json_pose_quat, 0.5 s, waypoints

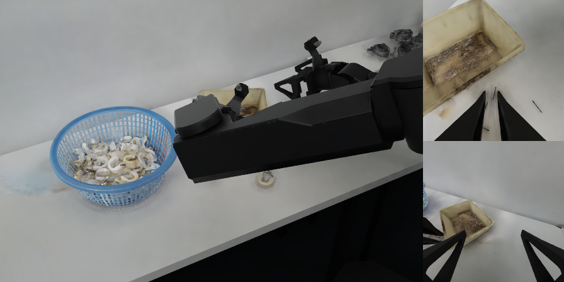R 445 -225 113, 94 1 -35, 1 -100 1, 99. L 479 -49 19, 7 -64 -77, -100 -9 -1, 20. Camera -98 795 839, 48 -61 -64, -79 -62 0
{"right": {"position": [0.445, -0.225, 0.113], "rotation": [0.001, 0.820, 0.007, 0.572], "gripper": 0.099}, "left": {"position": [0.479, -0.049, 0.019], "rotation": [0.228, 0.694, -0.634, 0.255], "gripper": 0.020}}

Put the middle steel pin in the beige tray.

{"left": {"position": [0.476, -0.055, 0.010], "rotation": [0.229, 0.692, -0.637, 0.250], "gripper": 0.021}}
